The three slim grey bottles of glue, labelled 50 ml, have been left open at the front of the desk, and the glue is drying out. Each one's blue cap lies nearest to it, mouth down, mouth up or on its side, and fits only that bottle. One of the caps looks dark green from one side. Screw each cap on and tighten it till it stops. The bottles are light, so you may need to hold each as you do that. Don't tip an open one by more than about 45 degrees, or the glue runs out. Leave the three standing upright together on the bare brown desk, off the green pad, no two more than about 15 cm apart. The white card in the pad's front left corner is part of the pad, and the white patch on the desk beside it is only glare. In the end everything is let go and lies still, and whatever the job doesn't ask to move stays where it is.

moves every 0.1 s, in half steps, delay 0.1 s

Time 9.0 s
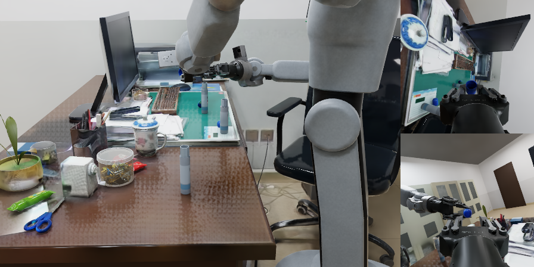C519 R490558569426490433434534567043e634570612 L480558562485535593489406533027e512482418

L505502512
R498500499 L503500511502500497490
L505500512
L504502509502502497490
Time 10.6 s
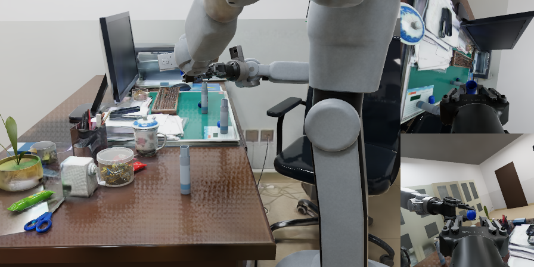C519 R486557565427489432433534566043e631571611 L481558566487533593486406531027e511488418

R476496479
R487498487
R492500498500500500460
R496500500500500500460
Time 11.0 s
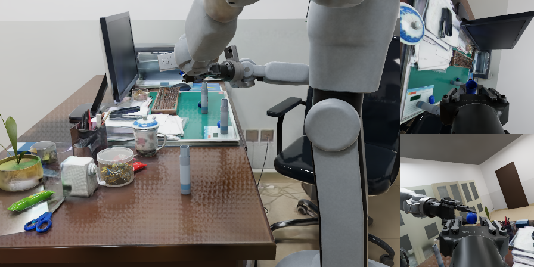C519 R482557561427488432433534566036e626572609 L481558566487533593486406532027e511488418

R499500502500500500470
R500500500500500500473
R500500500500500500473
R500500500500500500473
L500500500500500500518
L500500500500500500518
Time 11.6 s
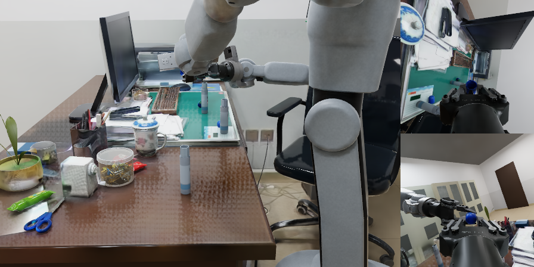C519 R481557561427488432433534566027e625573609 L481558566487533594486406531028e511488418

L500500500500500500515
L500500500500500500505
hold
hold
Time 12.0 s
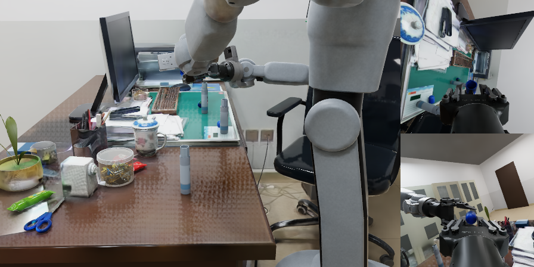C519 R481557561427488432433534566027e625573609 L481558566487533594486406531044e511488418

hold
L500496488
L502492478
L502484457
L508480444
R505500503509502493490 L508486444498496508513
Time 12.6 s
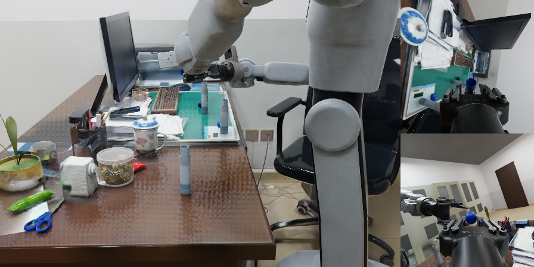C519 R481557561427488432433534566027e626572610 L482556560488533593486406532044e518488413

R508502507516502489490 L510492452493492517513
R511494509522502487490 L517506447489490522509
R509494512524504484490 L523514442490490524500
R508486510517502491490 L519514456493492517500
